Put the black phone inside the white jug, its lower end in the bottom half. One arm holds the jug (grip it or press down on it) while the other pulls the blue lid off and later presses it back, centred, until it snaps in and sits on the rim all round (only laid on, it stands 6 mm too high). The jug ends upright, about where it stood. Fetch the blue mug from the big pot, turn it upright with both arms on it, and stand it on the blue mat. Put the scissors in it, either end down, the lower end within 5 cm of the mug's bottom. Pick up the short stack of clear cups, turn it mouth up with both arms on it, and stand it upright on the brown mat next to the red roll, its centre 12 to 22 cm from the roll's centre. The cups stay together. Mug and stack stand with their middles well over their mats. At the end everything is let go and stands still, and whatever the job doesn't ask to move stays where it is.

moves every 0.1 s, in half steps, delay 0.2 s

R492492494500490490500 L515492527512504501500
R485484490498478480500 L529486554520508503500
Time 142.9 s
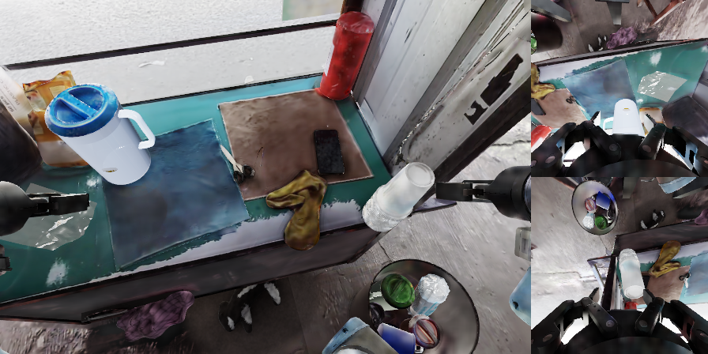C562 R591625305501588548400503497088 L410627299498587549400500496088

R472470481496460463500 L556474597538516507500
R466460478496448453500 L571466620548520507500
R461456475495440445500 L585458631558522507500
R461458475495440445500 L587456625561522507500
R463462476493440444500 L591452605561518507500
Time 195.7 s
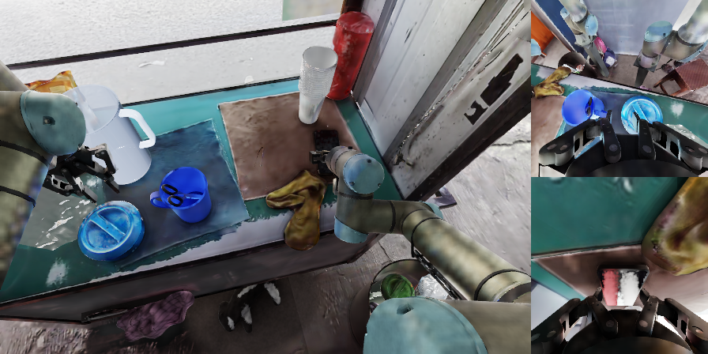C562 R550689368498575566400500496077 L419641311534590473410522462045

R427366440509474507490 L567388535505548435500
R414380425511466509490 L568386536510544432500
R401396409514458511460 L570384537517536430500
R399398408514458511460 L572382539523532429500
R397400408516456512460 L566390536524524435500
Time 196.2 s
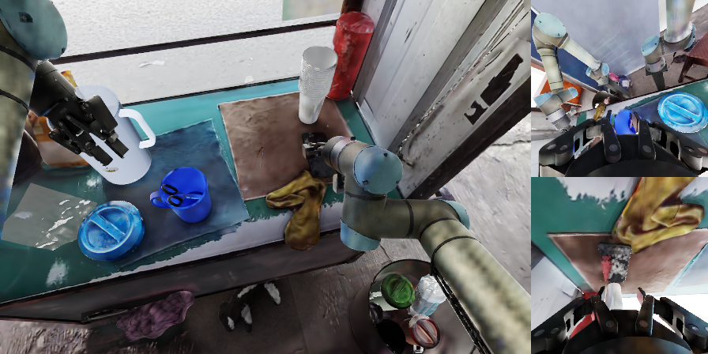C562 R535663356481570569403496477058 L434616318561567459425566497045

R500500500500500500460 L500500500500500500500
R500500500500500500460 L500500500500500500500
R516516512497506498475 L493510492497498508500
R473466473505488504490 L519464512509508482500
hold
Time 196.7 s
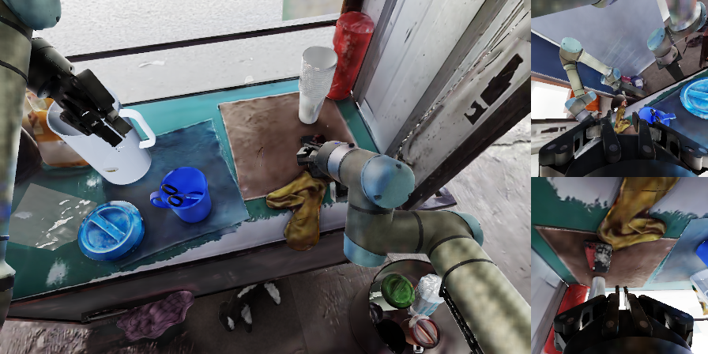C562 R526654347469566568407494464003 L441604322571556458442581509045

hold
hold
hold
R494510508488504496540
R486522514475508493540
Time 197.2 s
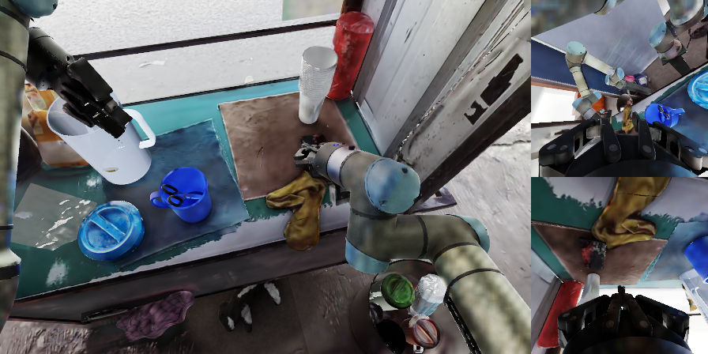C562 R525654347469566568407493464000 L441605322571556458441580509045

R485544526453512486540
R490558533440514483540
R519566540430516478540
R545568540429514477540
R576562539435512476534
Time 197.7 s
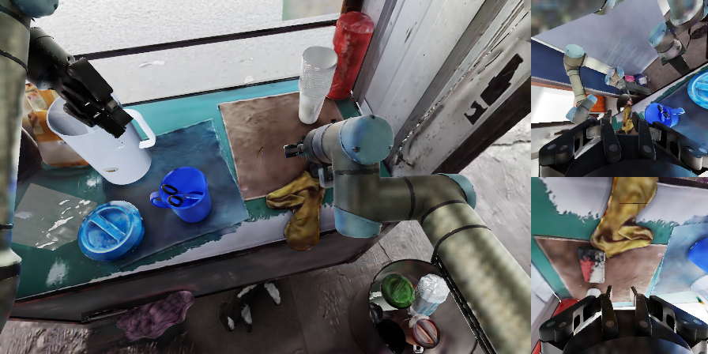C562 R524664353482589542404492475054 L441605322571557458441580509045

R590556538440508476521
R580542528456506481508
R561530520470502486500
R529516508487502494500
R513506506494500498500
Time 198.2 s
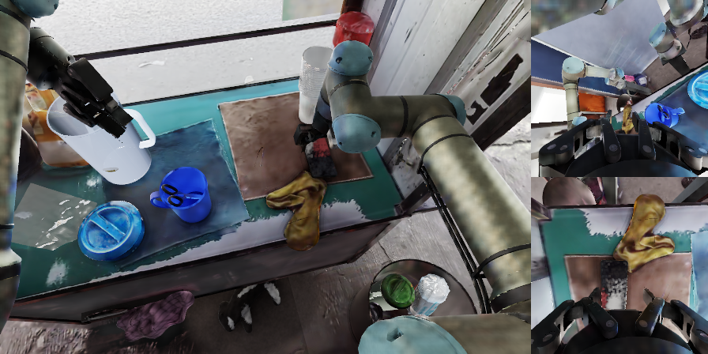C562 R540675360499600503401499483088 L441605322571557458441580509045

hold
hold
hold
hold
R501526506
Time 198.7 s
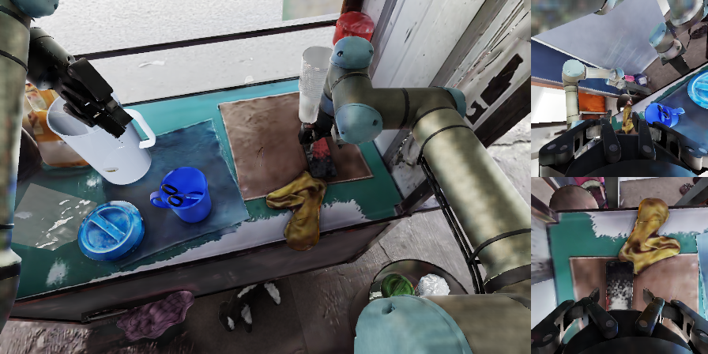C562 R542676360500600500401500483088 L441605322571557458441580509045

R501550511
R500574510
R501576506
R500568500
R500556500
R498532499
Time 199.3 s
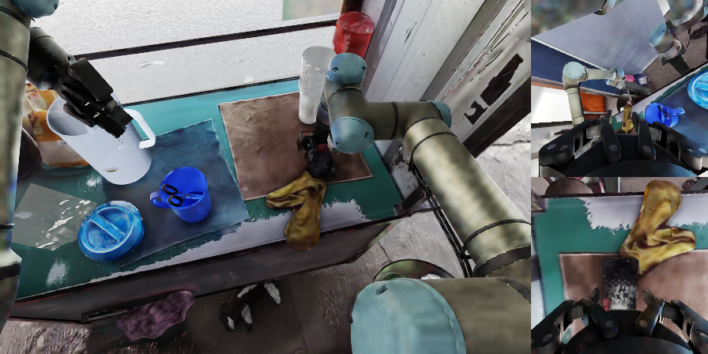C562 R542689362500600500401500483088 L441605322571557458441580509045

R498514499
hold
hold
hold
R500500500500500500460 L509486505503502490500
R500500500500500500460 L518472509506504482500
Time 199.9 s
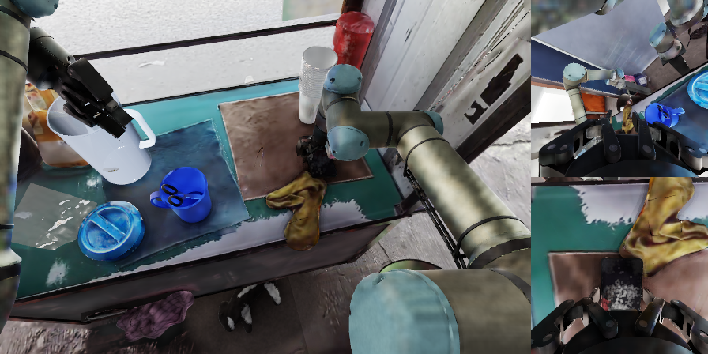C562 R542693362500600500401500483088 L441605322571557458441580509045

R500500500500500500460 L529456518511506470500
R500500500500500500460 L531450519512508469500
R500500500500500500460 L526456518509506472500
R500500500500500500460 L519468512508506481500
R494474498 L511486506503502490500
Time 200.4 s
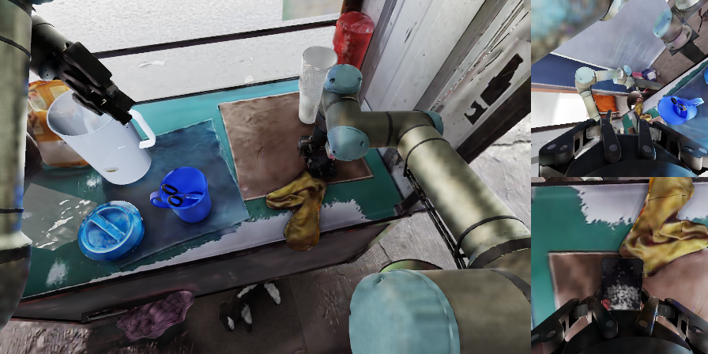C562 R542693362500600500401500483077 L446596325579545458458589518045

R490448497 L506494502
R474402487503496500490
R460378479506492502490
R435372456512480507490
R419384444516470512490
